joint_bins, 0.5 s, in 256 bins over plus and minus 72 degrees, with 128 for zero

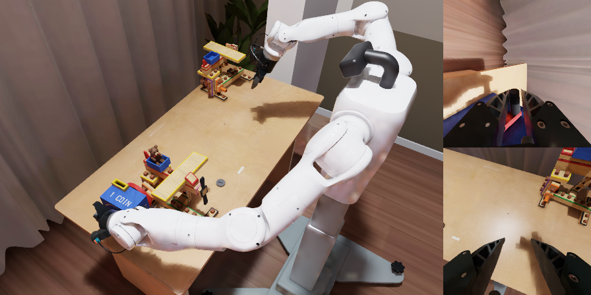R joints 20 -24 -28 -103 120 54 -26, 480 -261 212, 35 13 -93, 33 -94 0, 49. L joints 59 -37 -68 -47 -143 24 24, 590 540 102, 81 -4 -58, 58 -2 81, 18. Camera -79 816 1036, 39 -58 -71, -83 -56 0

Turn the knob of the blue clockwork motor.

128 128 128 128 128 128 128 157 141 133 117 113 124 124 134 35
